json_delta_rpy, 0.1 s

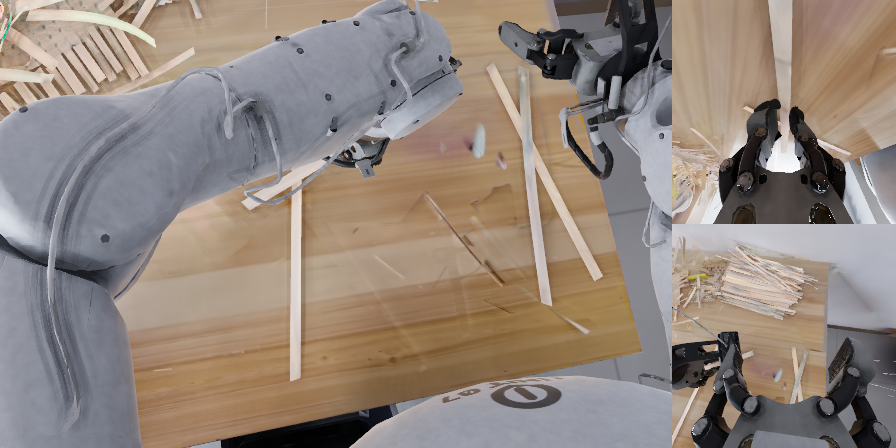R 459 -240 204, 82 13 -56, 16 -99 -1, 120. L 390 -34 35, 1 0 -100, -90 -43 -1, 12. Camera 181 160 857, 14 -20 -97, -17 -97 18

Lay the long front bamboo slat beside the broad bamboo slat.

{"left": {"position": {"x": 1.1, "y": -1.2, "z": -2.8}, "rotation": {"roll": 0.2, "pitch": 0.0, "yaw": 0.8}, "grip": 0.00}}
